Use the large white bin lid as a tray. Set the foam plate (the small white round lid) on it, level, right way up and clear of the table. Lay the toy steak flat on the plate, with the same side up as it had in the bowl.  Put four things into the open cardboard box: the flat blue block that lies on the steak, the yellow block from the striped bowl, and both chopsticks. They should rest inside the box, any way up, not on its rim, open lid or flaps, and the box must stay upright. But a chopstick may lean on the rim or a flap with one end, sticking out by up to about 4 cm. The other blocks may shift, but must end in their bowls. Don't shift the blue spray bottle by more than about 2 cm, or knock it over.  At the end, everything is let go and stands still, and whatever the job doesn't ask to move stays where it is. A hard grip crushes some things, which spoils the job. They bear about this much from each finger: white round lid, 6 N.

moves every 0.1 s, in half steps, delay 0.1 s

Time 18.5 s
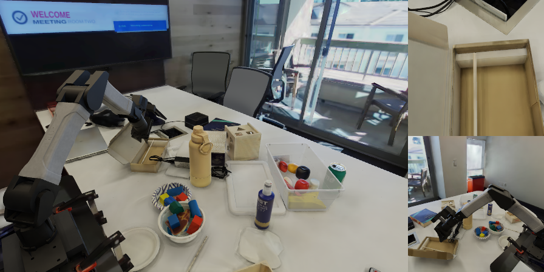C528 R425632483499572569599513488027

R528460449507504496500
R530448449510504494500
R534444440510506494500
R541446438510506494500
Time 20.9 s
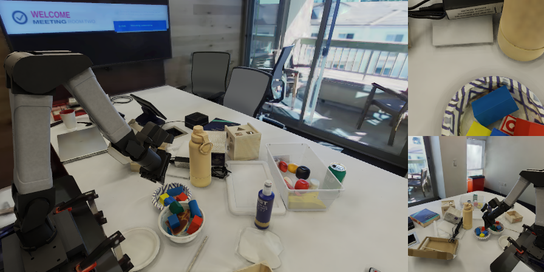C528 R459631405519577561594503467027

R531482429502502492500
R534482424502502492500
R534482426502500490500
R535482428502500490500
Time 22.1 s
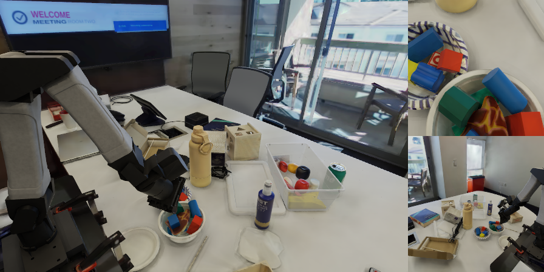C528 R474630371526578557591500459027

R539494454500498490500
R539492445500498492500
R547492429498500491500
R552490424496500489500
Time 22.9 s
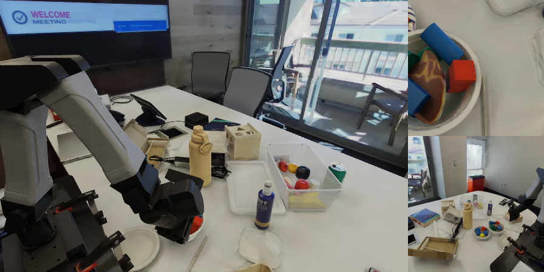C528 R485631347531578554589497454027

R545502430496500491500
R535514436495500495500
R512530466496498499500
R494532490498496501500
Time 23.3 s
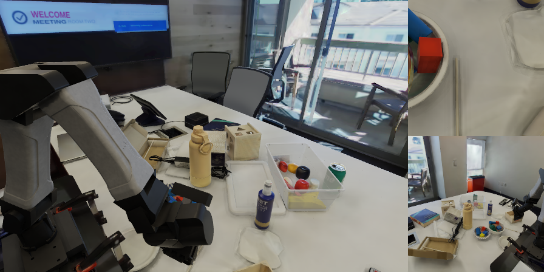C528 R490633337533578553588496452027

R487530505497496503500
R482528506
R476528507499500506500
R474528506498500508500
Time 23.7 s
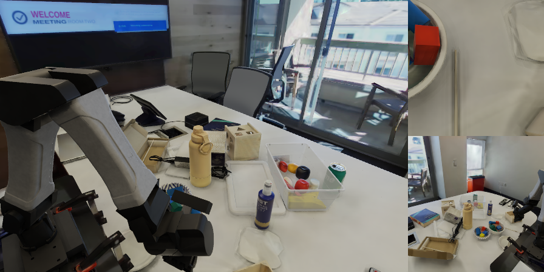C528 R489637336532579553588496453027

R478524507498500508500
R485516505
R487510503
R489508502
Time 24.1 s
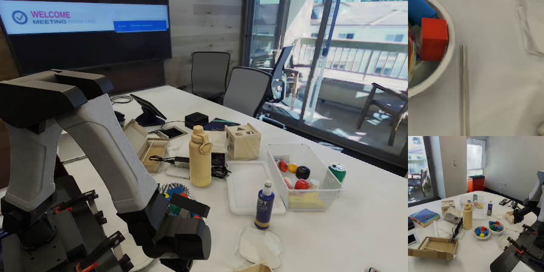C528 R487639337530579553588499453027

R489508502
R489508502
R487512503
R487516503
R487518503497500505500
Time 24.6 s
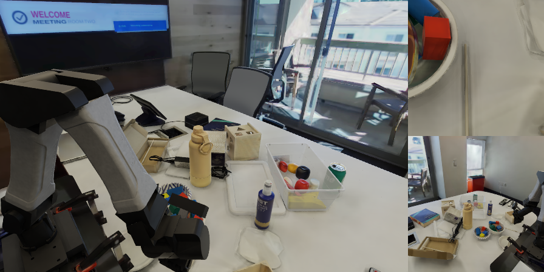C528 R486640337529579553588498453027

R487516503497502505500
R492510500
R494504499
R497504497
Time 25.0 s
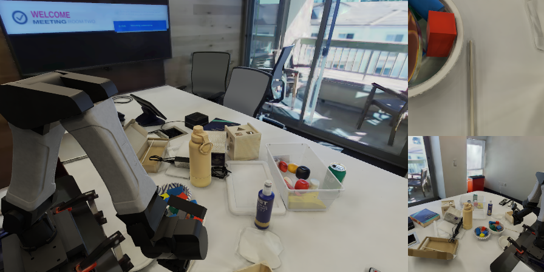C528 R485642338528580553589499454027

R496502499
R496502499
hold
hold
hold
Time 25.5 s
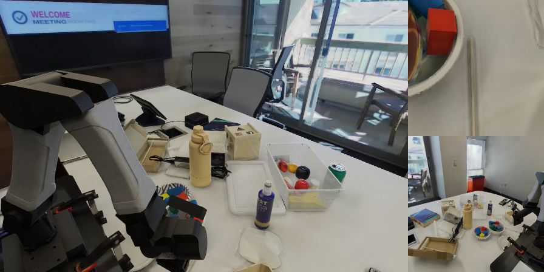C528 R484642337528581552588500453027

hold
R525506516499498496500
R550514534500496492500
R542512530501496494500
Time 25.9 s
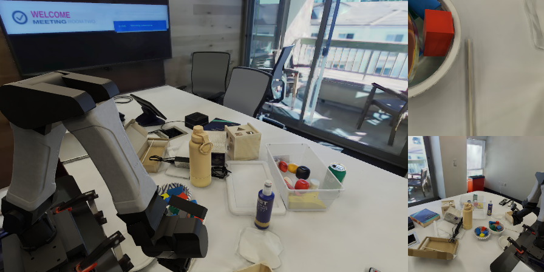C528 R486643339529581551589498454027

R539516534
R540520540501498496500
R537532537
R528536531
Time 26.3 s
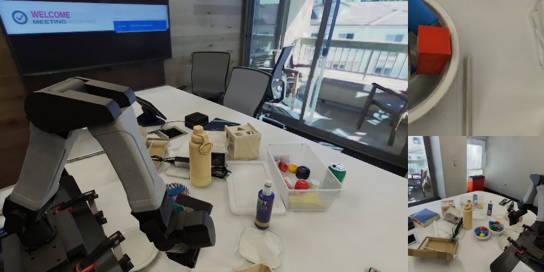C528 R490648346528580553590497456027

R522532511
R522526501
R523520499
R525520500
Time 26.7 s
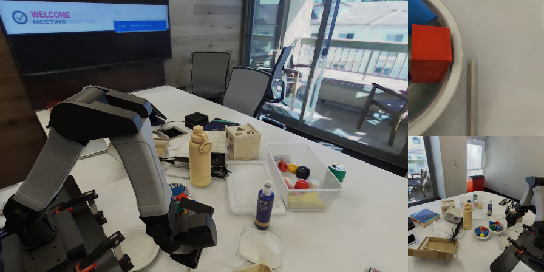C528 R490654348527581553590498456027

R523520499
R523518499
R516512500
R510506500500498498500
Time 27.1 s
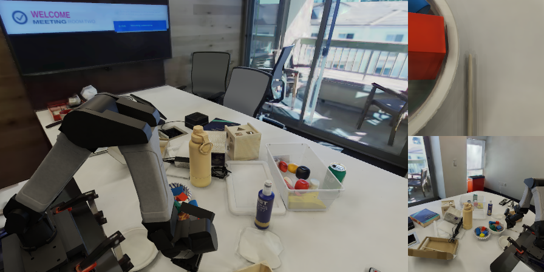C528 R490658348527581553590499456027

R504502501
R500502500500498500500
R494504501500498502500
R490506500
R490506500
R492506500
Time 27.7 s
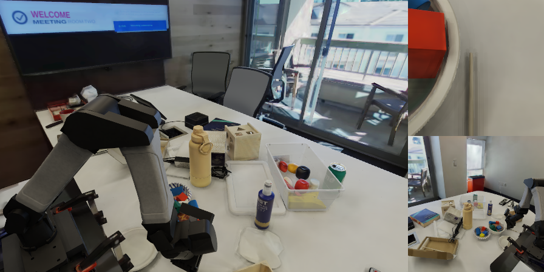C528 R490659348527581552590499456027

R496504501
R496504501
R496504501
R496504501
R496504501
R496504501
R496504499500498502495
R496504501500498502495
R498504500500498502493
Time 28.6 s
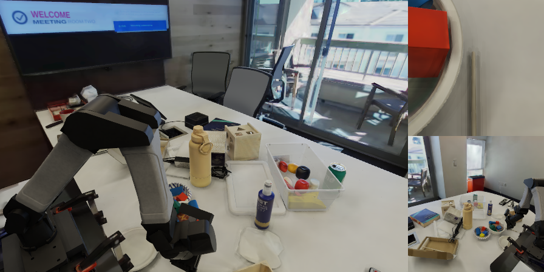C528 R489659348527581553590499456022

R498504500500498500493
R498504501500498502493
R498504500500498502495
R500504500500498500495
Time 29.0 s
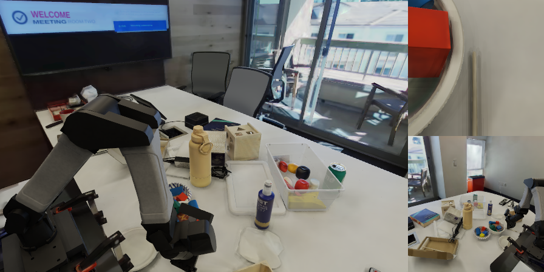C528 R489659348526581553590500456010

R500504498500500500495
hold
hold
hold
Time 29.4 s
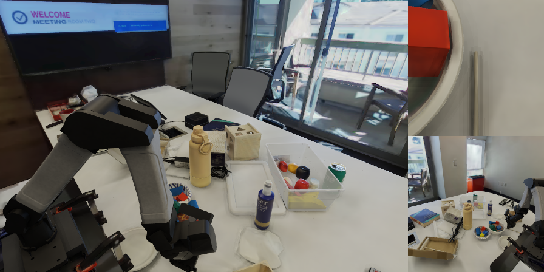C528 R489659348527581553590499456003

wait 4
R525468500500500490500
R551436500499500477500
R563394486499500477500
R572352472497502477500
R571372475497500477500
R575368478500500475500
R548368487504498484500
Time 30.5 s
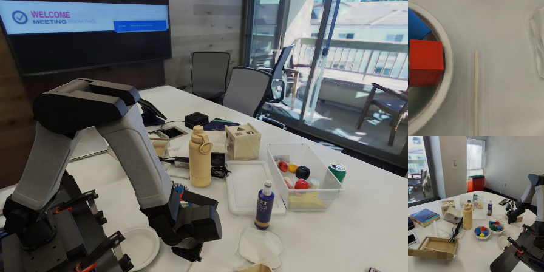C528 R493645347528581552590498456003

R530352503504498491500
R540336515506498485500
R530364540504498481500
R509402560504498481500
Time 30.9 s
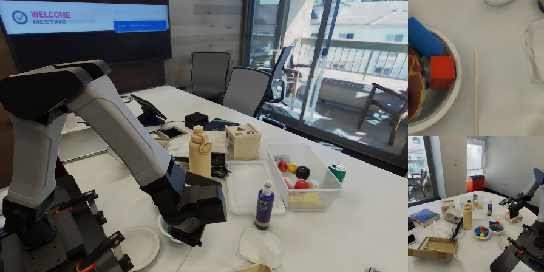C528 R492629347523582552590502457003

R484438568504498491500
R467462570505500497500
R465472570505502497500
R469472571505502495500
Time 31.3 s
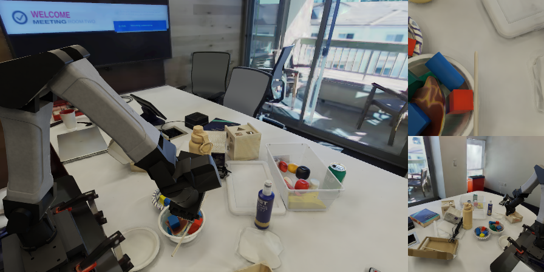C528 R491623357524580555592499461003

R471468573505504495500
R473468574505504495500
R473468574505504495500
R471468573507504496500
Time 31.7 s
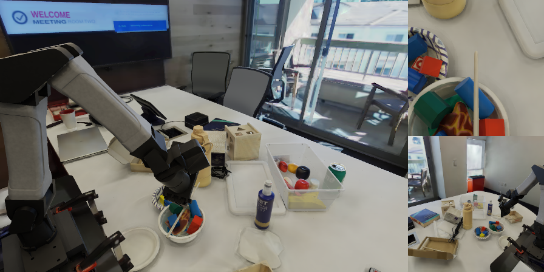C528 R485623370521580557594500465003

R469470573507506496500
R471468573507506496500
R467478570506506499500
R468484569506506501500
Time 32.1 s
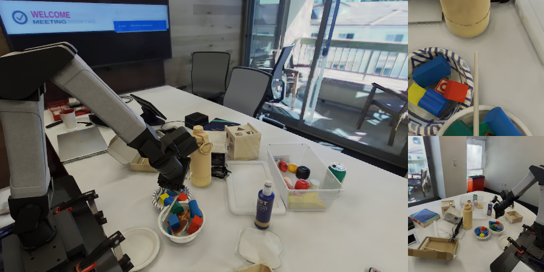C528 R478622385519579559595500468003

R464492568503506503500
R469488573504506501500
R474486576506506499500
R482482578507506497500
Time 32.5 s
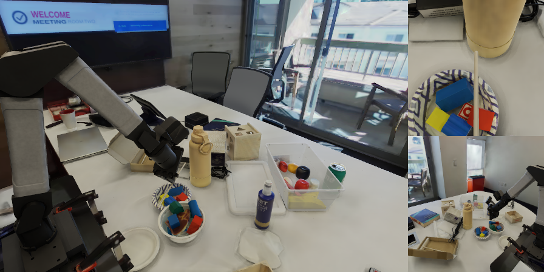C528 R472622396518578560596501470003

R495480556507506497500
R498476563509506496500
R499470576512504494500
R493470591512504494500
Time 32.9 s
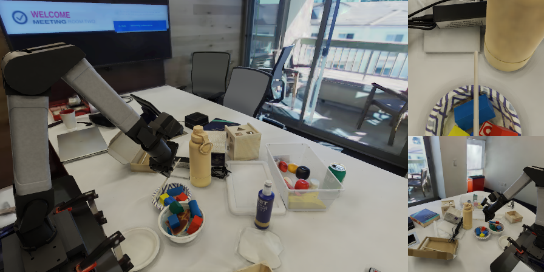C528 R467623407517577561596502472003

R496472569509504496500
R495474567509506498500
R490478572509504498500
R485478585511502498500
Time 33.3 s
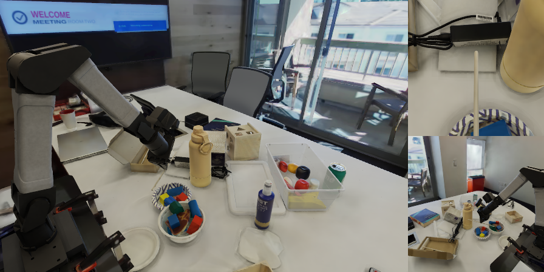C528 R463623417516576563596502474003

R476478593511500498500
R476478593511502498500
R479478592511504498500
R479478592511504498500
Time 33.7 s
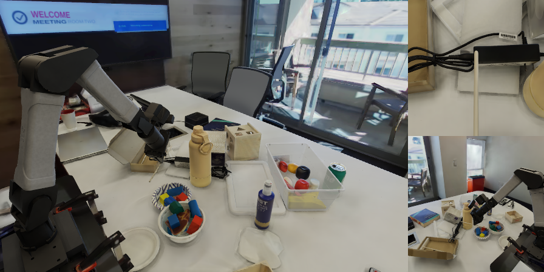C528 R456624430513576564597503478003

R478480594513504499500
R477480591513504499500
R473482590510502500500
R471486590508502500500
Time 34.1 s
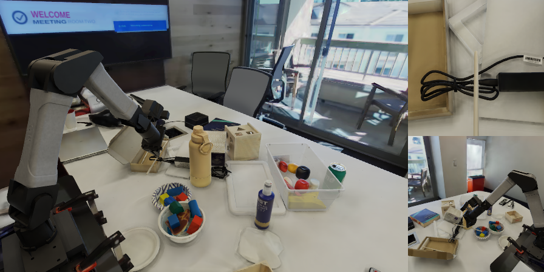C528 R450625443511574566598503480003

R472486584508502502500
R471488582506502501500
R473488582508502502500
R474484586508502500500
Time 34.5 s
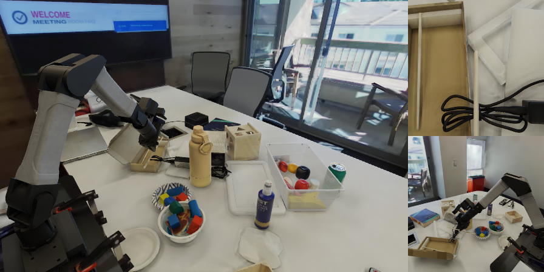C528 R444627455509574567598504483003

R470484587508500500500
R469484589510500500500
R470484585510500502500
R470486585508502502500
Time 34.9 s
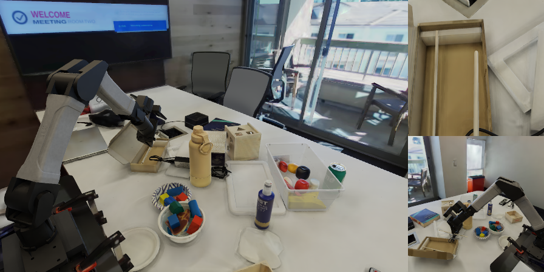C528 R438628467507573568599504485003

R470486587508502502500
R470484587510500502500
R468484587510500502500
R468486587510500502500
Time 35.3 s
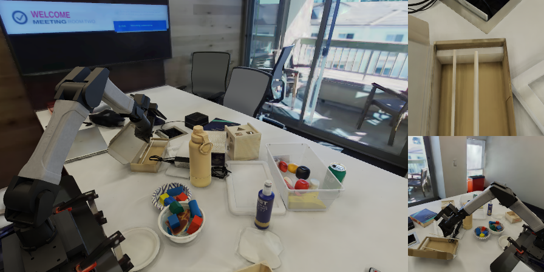C528 R431630481505572569599505488003

R470486585510500502500
R476504579510500502500
R481522572510500502500
R491526555506502501500
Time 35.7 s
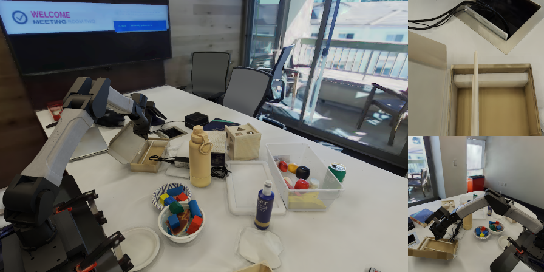C528 R426633493502570571599506491003

R509542525
R523544505
R529540500
R529540490
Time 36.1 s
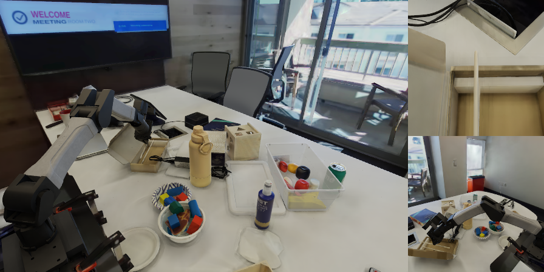C528 R425642497502570572599506491003

R528536484
R528534492498502501500
R525524508504500501500
R519508515506498499500
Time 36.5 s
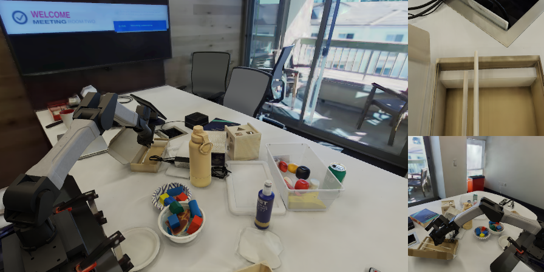C528 R428648496503570571599506489003

R510494517506498499500
R504480517508498500500
R500476516508498502500
R497480514506500501500
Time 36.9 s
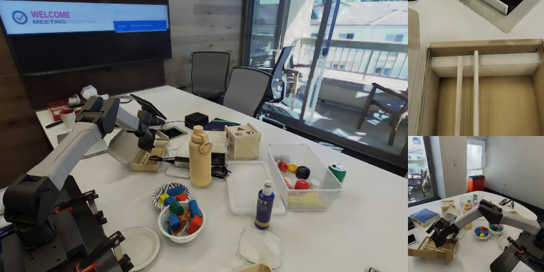C528 R428653495504571570599506489003

R494486509
R492490506503500503500
R493492504
R491494502
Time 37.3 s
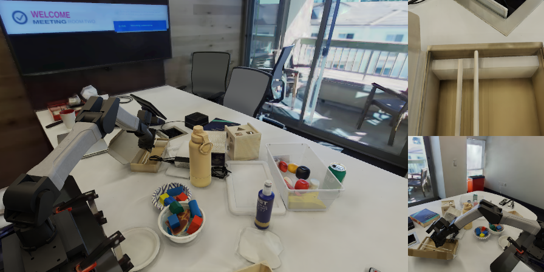C528 R428652495504570571599506489003

R493494503
R494494501
R496492501
R496494501
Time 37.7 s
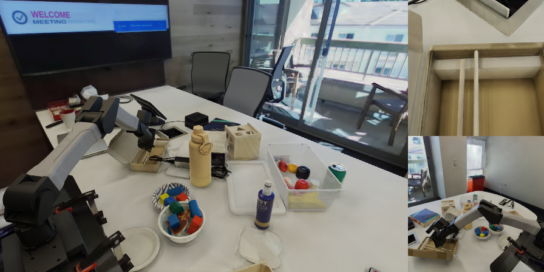C528 R428653495503570571599506490003

R498492501
R497490503
R497490503
R497488505
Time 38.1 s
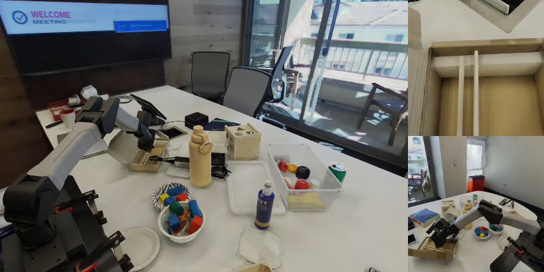C528 R428653495503571571599506489003

R499486506
R499486506
R499486506
R499488506
R501488506
R501488506
R501488504
R501488504
R501488504
R501488504
R501488504
R501490504
R501490504
R501490504
R501490504
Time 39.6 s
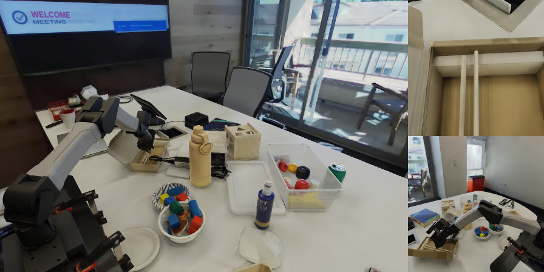C528 R427653495503571571599507489003

R501494502
hold
hold
hold
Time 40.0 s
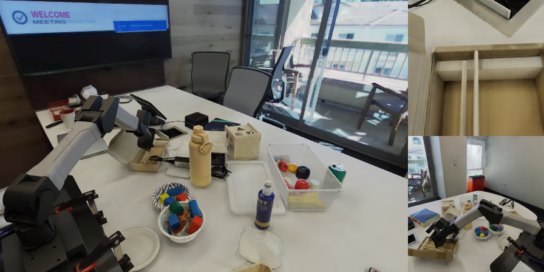C528 R427652495503570571599507489003

hold
R500502498498500500512
R500502498498500500512
R500502500498500500508
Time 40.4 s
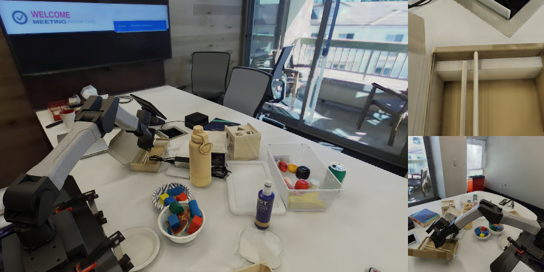C528 R427652495503570571599507489011

hold
hold
hold
R501498504
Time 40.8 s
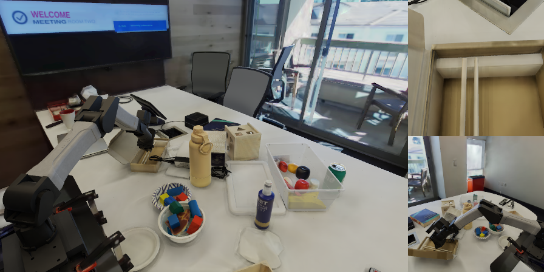C528 R427652495503571571599507489013

R504456519509500498500
R506416534515500495500
R507380504511500496500
R508348473507500497500
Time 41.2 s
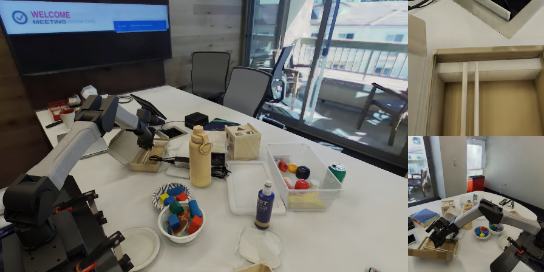C528 R427649496503570572599507489013

R525362444503498497532
R542400432501494494532
R547472412493492496518
R551530397484492496500
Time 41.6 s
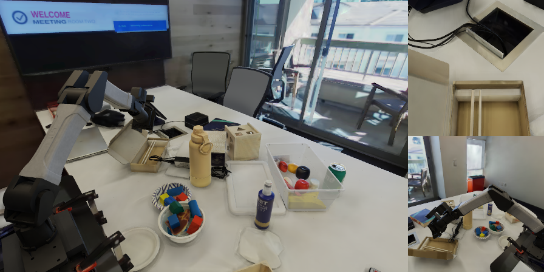C528 R429622491503565576600505492047

R542556389480490497500
R525546420484490498500
R522520429491490496500
R526500430495488495500
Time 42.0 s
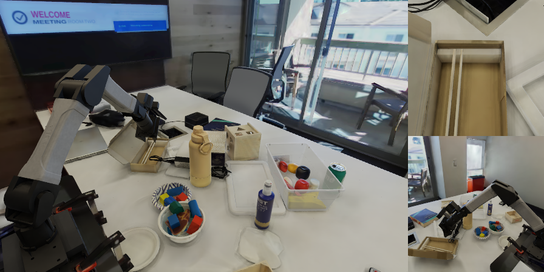C528 R435628477502571570600504493045

R531494421493488494500
R540498415493490494500
R540506409491490494500
R535512410491488494500
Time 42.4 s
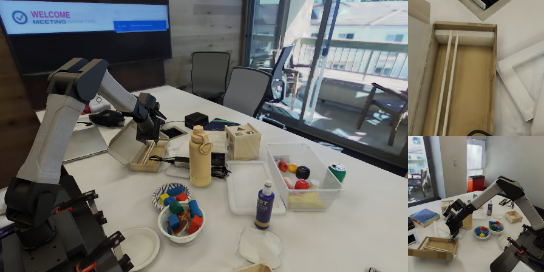C528 R439626465500573568600501498045

R531514409489488493500
R530514406489486495500
R529512402487486495500
R519512426490490498500
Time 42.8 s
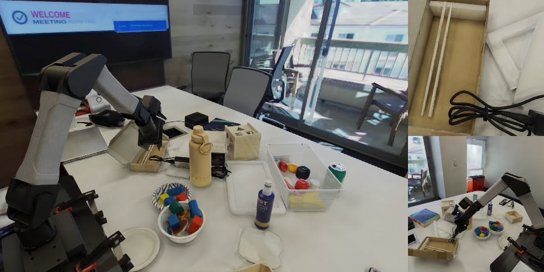C528 R444626454499576565600499502045

R519510428491490496500
R520510421491488496500
R525510409489488495500
R533508403491488496500
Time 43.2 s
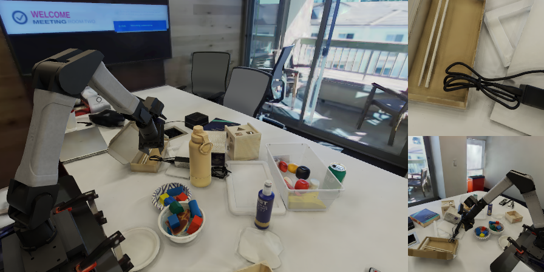C528 R448624442498579561600497507045

R531508402491488496500
R526508405491488496500
R525506409491486496500
R525506411491486496500
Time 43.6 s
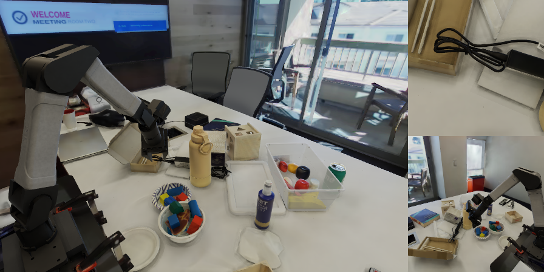C528 R454623429498581558599494511045

R525506409491486494500
R525506409491486494500
R524504407491484494500
R523504409491484494500
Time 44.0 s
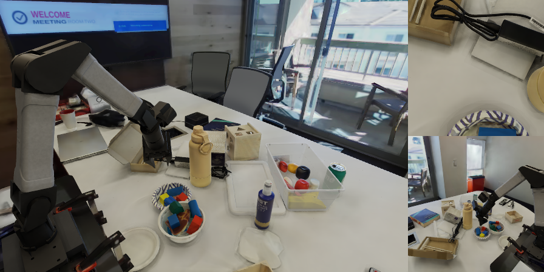C528 R459621416498584555598492516045

R523502411491484494500
R523504411491484494500
R522502413491486494500
R523502411491486494500
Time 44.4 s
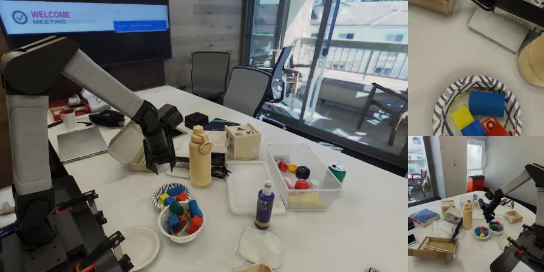C528 R465618403499586551597489521045

R520502412491484494500
R520502412491484494500
R530494423494484490500
R540484431497484487500
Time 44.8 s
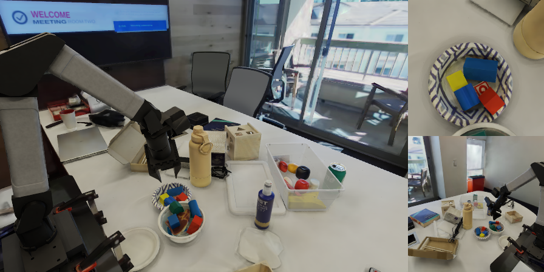C528 R470615390500588548596487525045

R533486454498486489500
R534486450498486489500
R536484443496486489500
R540482425494488488500
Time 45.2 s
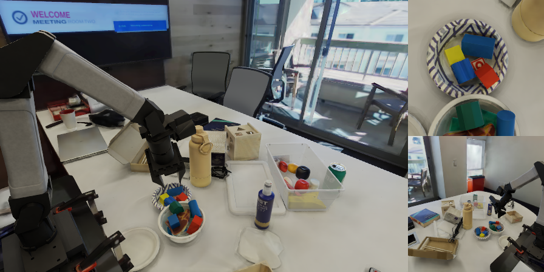C528 R474613382500589546594484530045

R545482422491488486500
R537488445493488486500
R529510447492488492500
R520532441490488500500
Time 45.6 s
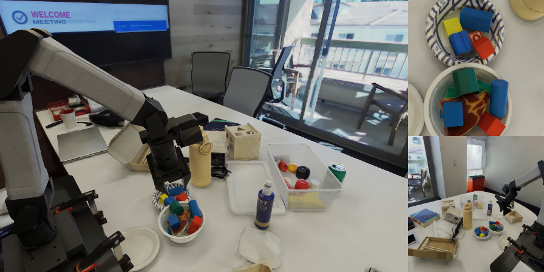C528 R479610370502590543592481534045

R514534450489492504500
R500548473490494508500
R485558493491494510500
R478564497493496513500
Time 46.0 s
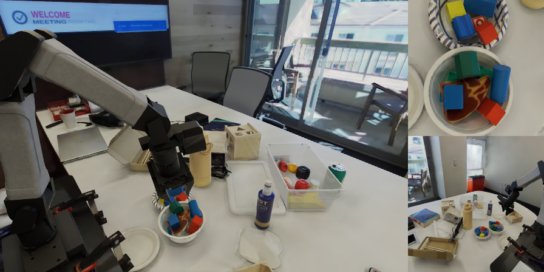C528 R481612365502591542591481538045

R470566497493498515500
R460570495492498519500
R459566493492500519500
R463560491492500519500
